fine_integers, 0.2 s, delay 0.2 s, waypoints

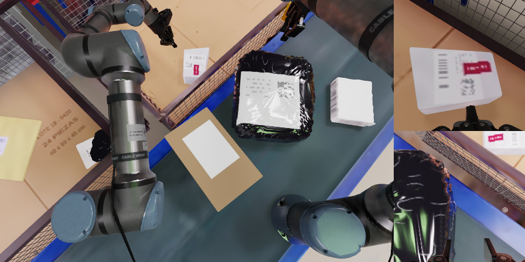R 608 -263 550, -9 16 -98, 99 -9 -10, 39. L 814 176 217, -20 -54 -82, -98 14 14, 0. Camera 75 -1 1147, 27 4 -96, 5 -100 -2
60825,-26342,54989,-21910,-19890,-643,3949,81351,17599,21726,17296,-19094,3785,39

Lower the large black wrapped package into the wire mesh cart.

48396,-38932,55989,-21797,-19990,-1070,3899,81417,17502,21818,17336,-19104,3790,0
